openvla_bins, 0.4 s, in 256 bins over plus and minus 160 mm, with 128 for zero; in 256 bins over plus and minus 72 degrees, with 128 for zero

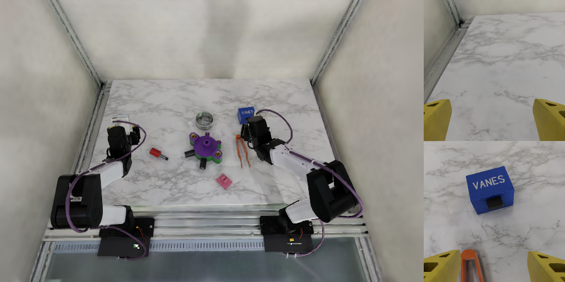R 177 -53 990, 1 -38 93, 99 12 3, 54. L -368 -57 978, -26 -59 77, 96 -10 25, 65. Camera 943, 1 -51 -86

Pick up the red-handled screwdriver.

94 132 113 124 130 130 147 131 123 129 117 126 138 174
